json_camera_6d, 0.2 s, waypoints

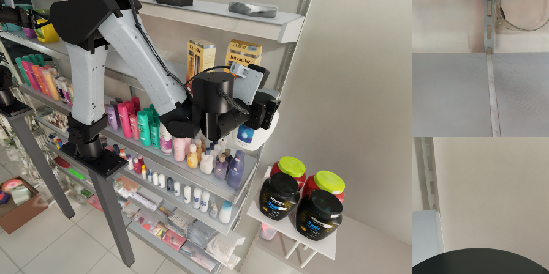R 138 -99 514, 68 -43 59, 73 45 -52, 85. L -682 -488 839, 48 -34 81, 86 36 -36, 98. Camera 600, 8 -79 -60
{"right": {"position": [0.138, -0.099, 0.514], "rotation": [0.041, -0.783, -0.621, 0.729, 0.448, -0.517], "gripper": 0.085}, "left": {"position": [-0.682, -0.488, 0.839], "rotation": [0.168, -0.871, -0.462, 0.861, 0.358, -0.361], "gripper": 0.098}}

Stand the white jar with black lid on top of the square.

{"right": {"position": [0.194, -0.062, 0.516], "rotation": [0.065, -0.767, -0.639, 0.714, 0.483, -0.507], "gripper": 0.069}, "left": {"position": [-0.682, -0.488, 0.839], "rotation": [0.168, -0.871, -0.463, 0.861, 0.358, -0.362], "gripper": 0.098}}
